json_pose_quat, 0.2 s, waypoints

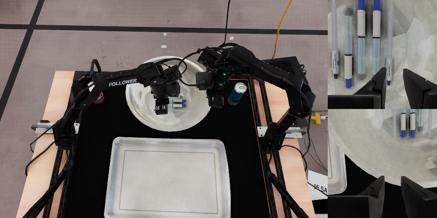R 144 -156 212, -2 22 -98, 100 -1 -2, 18. L 162 17 99, -1 -22 -97, -100 -1 1, 17. Camera -307 12 1024, 43 1 -90, 2 -100 0
{"right": {"position": [0.144, -0.156, 0.212], "rotation": [0.085, -0.706, -0.700, -0.071], "gripper": 0.018}, "left": {"position": [0.162, 0.017, 0.099], "rotation": [0.083, 0.708, -0.697, 0.076], "gripper": 0.017}}

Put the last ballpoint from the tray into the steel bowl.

{"right": {"rotation": [0.086, -0.708, -0.698, -0.069]}, "left": {"position": [0.155, 0.051, 0.168], "rotation": [0.081, 0.709, -0.696, 0.078]}}
